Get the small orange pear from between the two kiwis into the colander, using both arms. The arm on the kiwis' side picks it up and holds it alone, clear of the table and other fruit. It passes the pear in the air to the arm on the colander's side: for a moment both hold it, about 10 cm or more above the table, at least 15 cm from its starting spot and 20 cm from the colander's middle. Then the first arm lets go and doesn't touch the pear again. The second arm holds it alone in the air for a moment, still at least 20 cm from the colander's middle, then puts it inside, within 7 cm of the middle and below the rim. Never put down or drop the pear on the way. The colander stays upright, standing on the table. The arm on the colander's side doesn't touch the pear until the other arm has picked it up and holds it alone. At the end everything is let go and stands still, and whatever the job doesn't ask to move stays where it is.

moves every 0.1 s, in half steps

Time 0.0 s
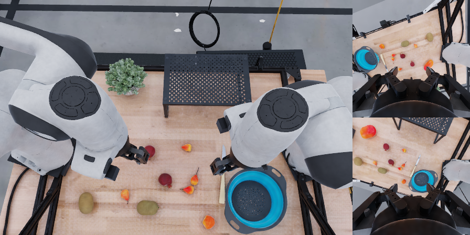C567 R537679290498600499595503531085e651598330 L466676297503600502405502531085e352594332

R496502496506494497500 L495522492500490500500
R493504489514488495500 L489544485502482500500
R489506483523480490500 L484572477502470502493
R486510481531474487500 L478594470502462502493
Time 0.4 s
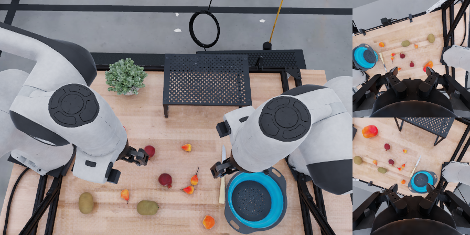C567 R537679289498600503593501536085e650597329 L465681295503600503403503523081e352594332

R482512480531474485500 L478594470502462504493
R478514480534472483500 L480598472502460504495
R475514482534472481500 L482598474502458504495
R477512486530474482500 L486586479502462504500
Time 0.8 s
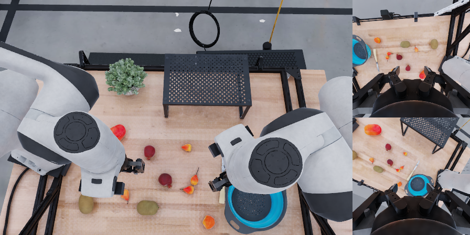C567 R536680286502599516589491546085e642593325 L463692291502600504400502507073e354593329

R475510482532474483500 L484590479502460504495
R475510482536472483500 L484594479502456504495
R479508484531476487500 L487580483500462504500
R478508480533472485500 L485586483502460504495
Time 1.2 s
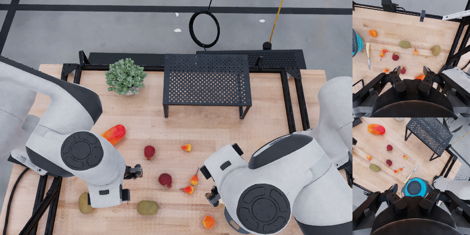C567 R533682283505595532581478555085e631590320 L460705288501600506401502486068e360590325

R478510480536470483500 L485592483502456504500
R479506486529476484500 L487576485502462504500
R478508480531474485500 L485582485501460506500
R474508480536472483500 L485588485499454506500
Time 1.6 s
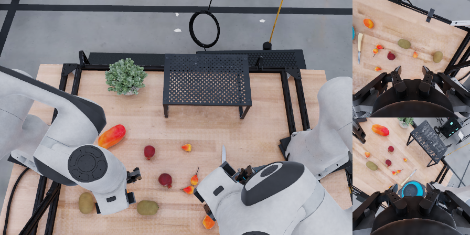C567 R531683281505589546571465561085e623589315 L459715286499600507405502468064e368588320

R472510476542466482500 L485598485500448504492
R471512469544464480500 L481606486501444506492
R471514467544464480500 L481604488501444506493
R471514469540468481500 L483596490501448508500
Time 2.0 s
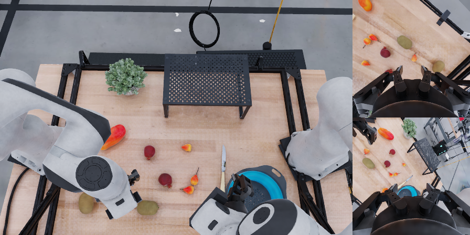C567 R529684277501578563557448563085e613590309 L457728284497600507417502445056e379586315

R474510476531476485500 L487576493501460506500
R477506482525480486500 L490564495501470506500
R479502488521484490500 L494554497502480504500
R483498492519486492500 L498546498502486502500
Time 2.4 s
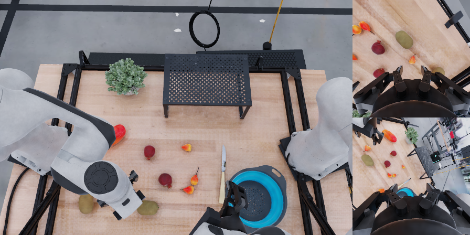C567 R527686274499570571548438562085e605591304 L455736283494600507426500433056e390586313

R484498495517488493500 L500540498502488502500
R488498495517490493500 L498536498502490502500
R488500495515490493500 L498534498500492502500
R489500493515490493500 L498532498500492502500
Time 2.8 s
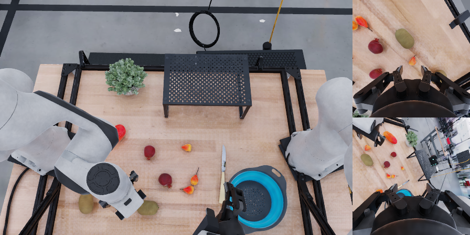C567 R526685273497567574545434561085e603591303 L455740284494600507428500430056e395587312

R489500493512492495500 L498532498500494502500
R489500493512492495500 L498530498502494502500
R490500495510494497500 L498524498
R490500497508496497500 L498518496
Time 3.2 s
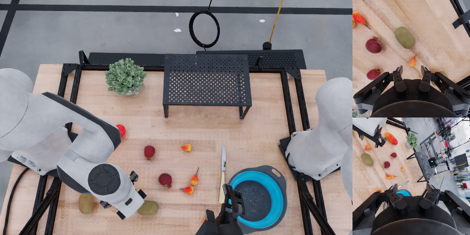C567 R525686272496565576542432560085e601592302 L454743284493600507430500429056e400587312

R492500499508496497500 L500514496
R492498499508496497500 L500510496
R494500499506498499500 L500510496
R496502498 L500510496
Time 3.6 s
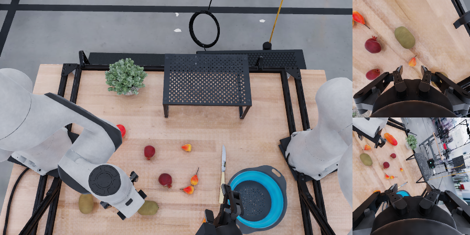C567 R525685273495562578541430559085e600592301 L455743284493600507430501428056e401588312

L500508496
L500506498
hold
hold
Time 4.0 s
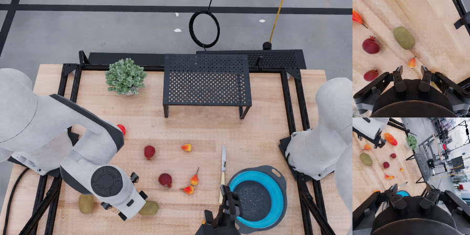C567 R524686272496562579540429558085e599593300 L455745283492599507431500428056e403588312

hold
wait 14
L498514502
L496528502
L494540501
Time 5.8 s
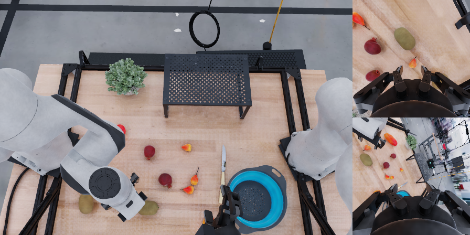C567 R524686272495562578541429558085e599593300 L455744283494600508430502428056e403588312

L490540501
L490546499496498506500
L490544499496498506500
L492544499496496506500
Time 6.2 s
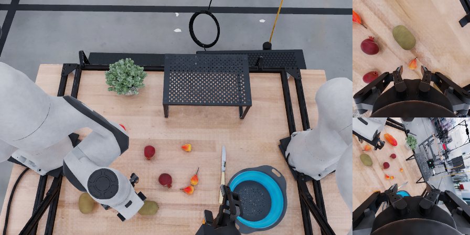C567 R524685272495562578541429558085e599593300 L455748284496600508430503429056e408589312

L492542497497496508500
L492540495497498508500
L495540494497498506500
L497536490
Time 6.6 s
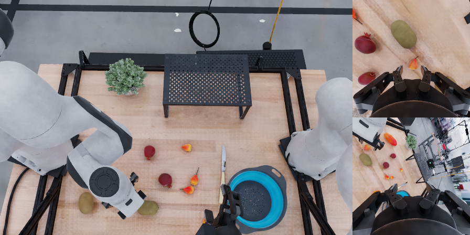C567 R524686273495562579541429558085e599593300 L454751285495600508430502428056e413591313

L497530490
L499526488497500506500
L499522490
L501520490
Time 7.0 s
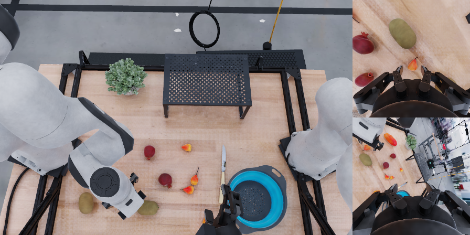C567 R524685273495562579541429558085e599593300 L453753285495600507431502428056e415592312

L501518492
L501518492
L501514494
L500508496
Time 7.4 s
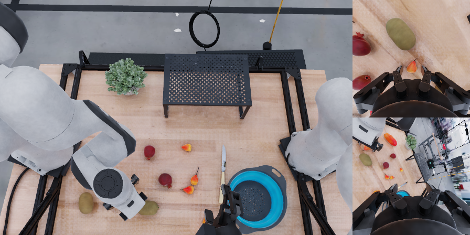C567 R524685273495562579541429558085e599593300 L453755284493600507431500428056e418593312

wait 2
L502494502
L500494502
L500494504
L500494504
L500494504
L500494504
L500494504
L500494504
L500494504
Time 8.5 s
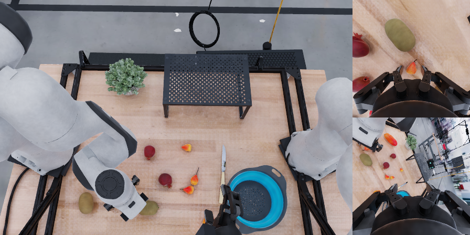C567 R524686272495562578541429558085e599593300 L454755283493600506431499428056e419593312

L498496504
L496498504
L496498504
L496500504
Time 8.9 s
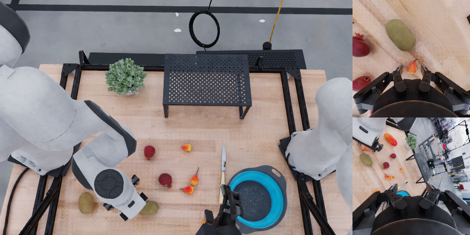C567 R524686272495562578541429558085e599593300 L454755284493600507431500428056e419593312

hold
hold
hold
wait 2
L500500500500498500460
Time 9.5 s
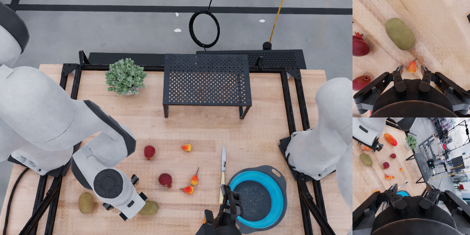C567 R524686272495562578541429558085e599593300 L453755284493600507430500428055e418593312

L500500500500498500460
L500500500500498500460
L500500500500498500461
L500500498500500500472
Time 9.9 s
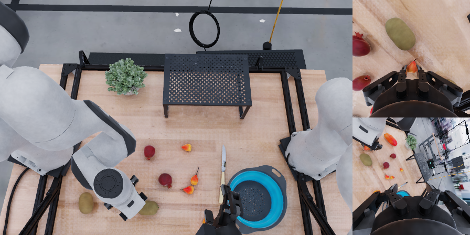C567 R524686272495562578541429558085e599593300 L453755284493600507431500428027e418593312

L500500498500500500473
L500500498500500500473
L500500498500500500473
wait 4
R493502489504496496500 L504474498
R488506479510490495500 L506446499
R480510470515486493500 L518420502498502498490
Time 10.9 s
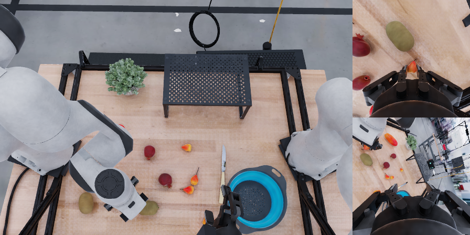C567 R524686272495562579540429558085e599593300 L454753282492599506431498427027e416592312

R475512464521482490500 L527402510499504494490
R469514461525482488500 L534394519497506490490
R471510467521486490500 L524420522499504492490
R469510469521488490500 L529428519493506489490
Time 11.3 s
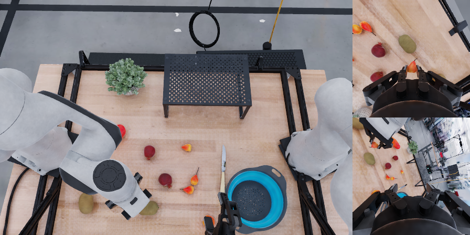C567 R523688268489556582533424556085e595595296 L459738282495600503430499428027e397587312

R468508473523486490500 L531432513487508487490
R466506473525484488500 L540428507481512486490
R474506476521488490500 L530446507487510489490
R474506476521488490500 L536444507485510489490
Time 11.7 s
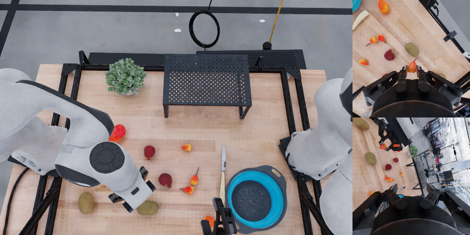C567 R520689266485550585527419552085e591597293 L465730283502600495427498431027e387586314

R474506478521488490500 L542442504483510487490
R470506477523486490500 L552438502479512486490
R476506480521488492500 L542452504485508489490
R475506482521488492500 L550450500483510488490
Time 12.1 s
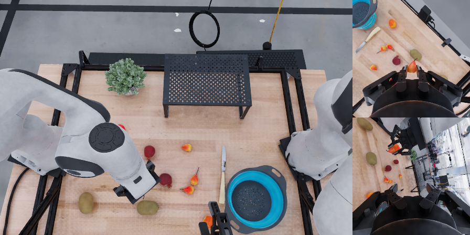C567 R518690264481544588522415548085e588599290 L472721284509599487424498435027e381586317

R475508484523486490500 L558448497481510488490
R473506486525486490500 L569442494477512486490
R477506486521490492500 L557456495483510490490
R477506488521488492500 L559456495481510488490
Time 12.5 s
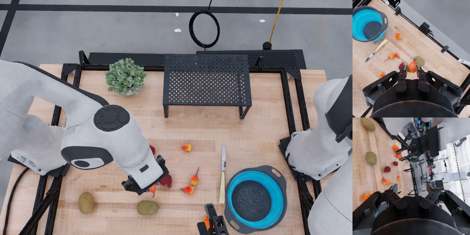C567 R517692264476538589516411542085e586601288 L482713284517596476421498439027e380586320

R475506490523486490500 L563454493477512486490
R472506494525484490500 L571450492475514484490
R472510500529482488500 L579448493471514481490
R472512504531480489500 L583446491470516479490
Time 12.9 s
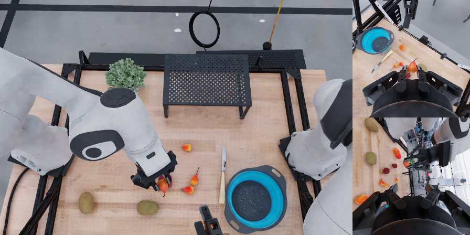C567 R514692264469531590509407535085e584603286 L491704283524589462417498444027e381586323

R477510506527484490500 L567462492475514484490
R479512512529482490500 L559470489475514482490
R474508518533480491500 L556474485472516479490
R472508526535476489500 L543488490479512484490
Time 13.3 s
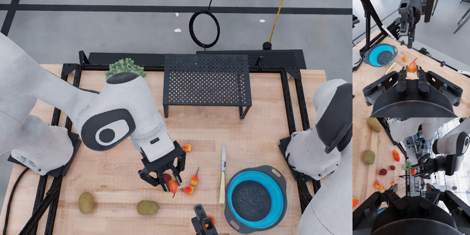C567 R511694266462522590502403525085e583604285 L497696281530579446413499451027e382586327

R469510531537474489500 L532502497491508493490
R471510534529482490500 L526512502
R471508534521488494500 L522514500
R472508528512494495500 L520516502
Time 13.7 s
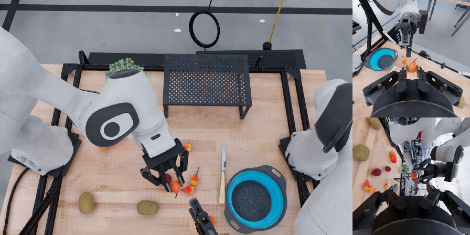C567 R509696271455513588497401513085e583604285 L499695281531576443412500452027e383586327

R470506522508496497500 L518518504
R472504520506496497500 L518518504
R472502518506496497500 L514514503
R474502518506496497500 L508508501
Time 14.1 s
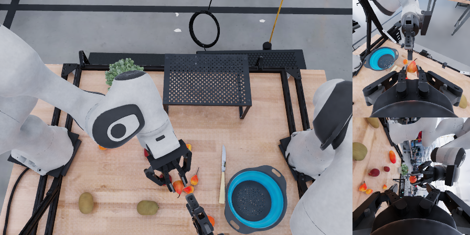C567 R507696274455512588496401511085e582604286 L501697281530577443412500453027e386586326

R476500518504496496500
R479500514504496498500 L498496500
R481498508504496498500 L496492500
R484496505 L494492499
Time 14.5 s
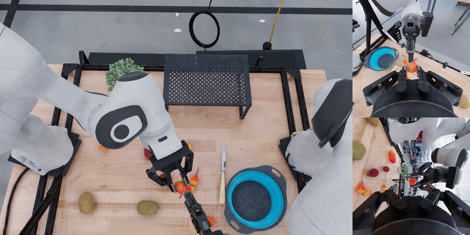C567 R506697276454511588496401511085e581604286 L502698281530577444412500453027e388586325

R486494503 L494494499
R486494503 L494494499
R486494503 L494494499
R488496503 L494494499
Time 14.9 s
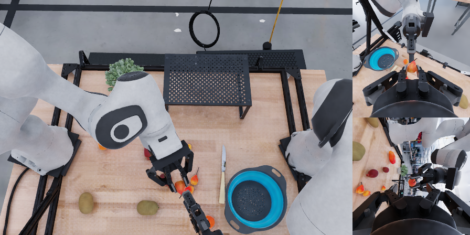C567 R505697276454511588496401510085e581604286 L502698281530577444412500453027e388586325

R492498503 L494494499
R496498502 L494496501
L494498501
L494500501
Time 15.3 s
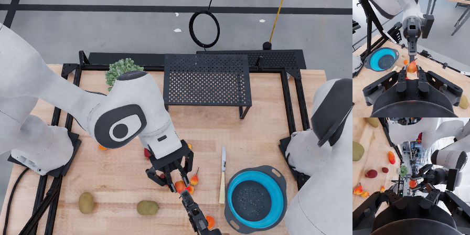C567 R504697276453510588495401509085e581604286 L502697281530577443412500453027e387586326

L494502501
L496502502
hold
hold
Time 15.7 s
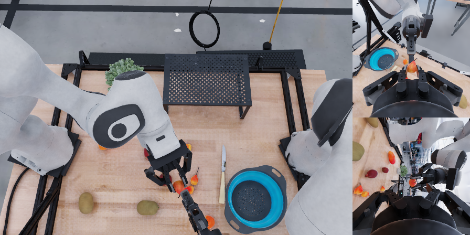C567 R504697276453510588495401509085e581604286 L501697281530577443412500453027e387586326

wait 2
R496500506
R493500513
R488500517
R490500517
R490498519
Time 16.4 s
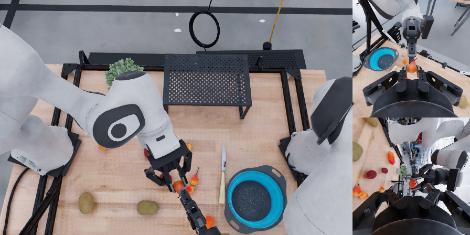C567 R503697278453510588495401509085e581604287 L501697281530577443412500453027e387586326

R492498517
R490498519
R490498519
R493498515
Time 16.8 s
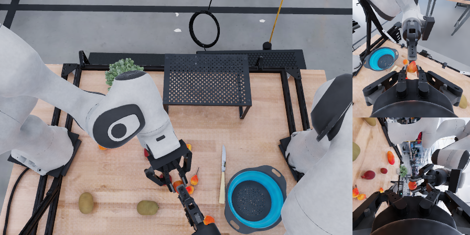C567 R501697280453510588495401509085e581603288 L501697281530577443412500453027e387586326

R497498510
R499498506
hold
hold
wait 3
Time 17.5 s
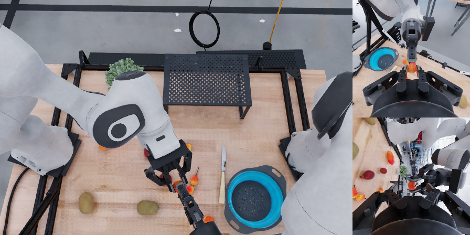C567 R501696281453510588495401509085e581603288 L501697281530577443412500453027e387586326

hold
hold
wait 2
R500500500500500500460
R500500500500500500460
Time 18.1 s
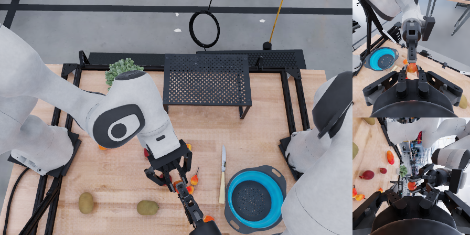C567 R501696281453510588495401509083e581603288 L501697281530577443412500453027e387586326

R500500500500500500460
R500500500500500500460
R500500500500500500460
R500500500500500500460
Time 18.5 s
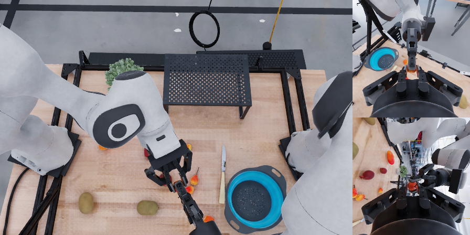C567 R501696281453510588495401509025e581603288 L501697281530577443412500453027e387586326

R500500500500500500473
R500500500500500500476
R500500500500500500476
R500500500500500500476
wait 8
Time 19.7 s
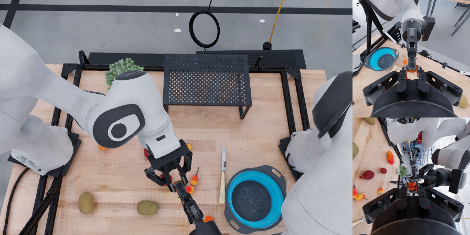C567 R501696281453510588495401509023e581603288 L501697281530577443412500453027e387586326

L500502500500500500523
L500502500500500500523
L500502500500500500523
L500502500500500500515
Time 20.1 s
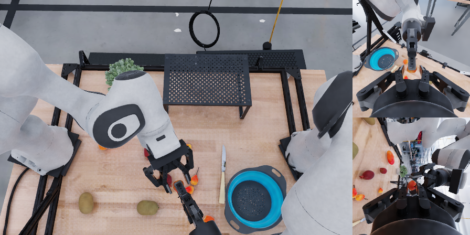C567 R501696281453510588495401509023e581603288 L501697281530577443412500453047e387586326

hold
hold
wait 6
L495488510500500500506
L490474521500500500506
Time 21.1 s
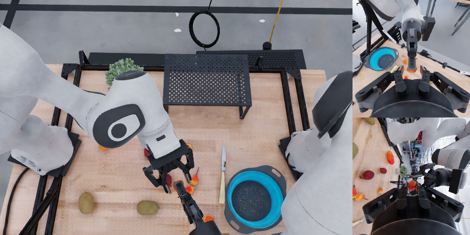C567 R501696281453510588495401509023e581603288 L501697282530577444412500453053e386586326

L481450538500500500515
L470426550498500500509
L469432537496500498508
L458426541494500497510
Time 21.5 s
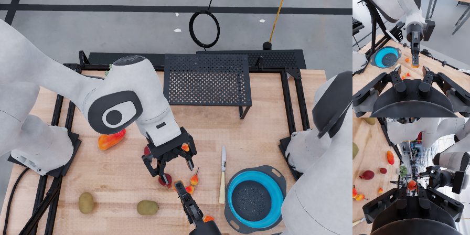C567 R501696281453510588495401509023e581603288 L501690288531578445412501452065e380586328

L450428542496500500510
L453446532496502502509
R516500499493502493490 L455440538496502500510
R532502499485502489490 L452436542498502500510
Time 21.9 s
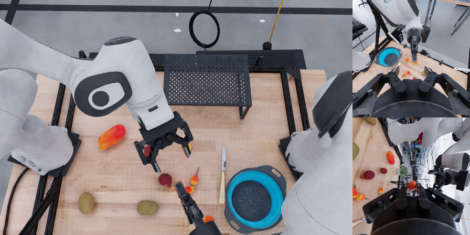C567 R501697281453511587494401509023e581603288 L498682293531577444412501452076e371588330

R534500501485504489490 L457450534498500500509
R560498503475508482490 L466466521
R580500505468510475490 L471482508
R596502506458512470490 L474496500
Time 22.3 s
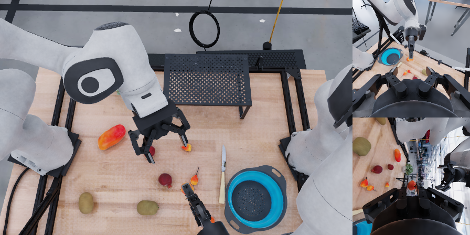C567 R508698279456526586484404522023e589598293 L495676297532577444412501452084e364589331

R604500507457512468490 L478502500
R608498509455512468490 L480500500
R606500509455512468490 L482496500
R604506507455512468490 L486494501
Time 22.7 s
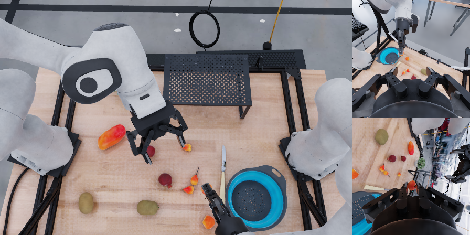C567 R520699279465548580472413540023e601592301 L494677297531577444412500452084e363590331

R602512507455510468490 L492494501
R600518505455512468490 L496496500
R596520504455512468490
R592524504453512468490
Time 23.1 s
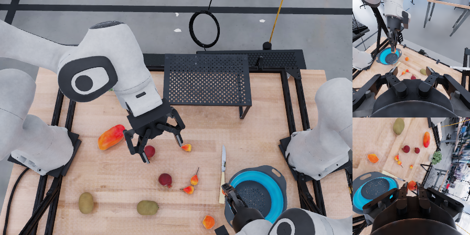C567 R536702279480572567459432561023e617589310 L492676297531576443412500452084e361590331

R588528502453512466490 L504502498
R586532499453512466490 L504502498
R585536495453512468490 L504502498
R581544493453512468490 L504502498
